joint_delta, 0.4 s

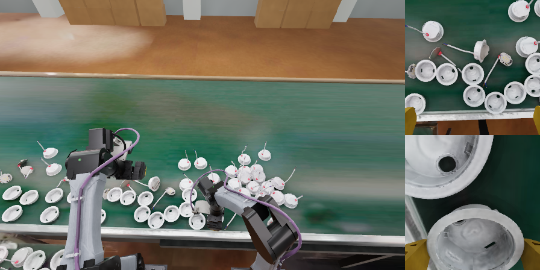R joints 36 100 57 -48 0 -46, 225 -68 29, -2 -2 -100, 99 -13 -2, 72. L joints 12 78 97 -83 6 12, 281 272 315, 46 -1 -89, -2 -100 0, 93. Camera -72 -12 902, 68 2 -74, 3 -100 1

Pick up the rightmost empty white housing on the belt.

R492482508488501147488
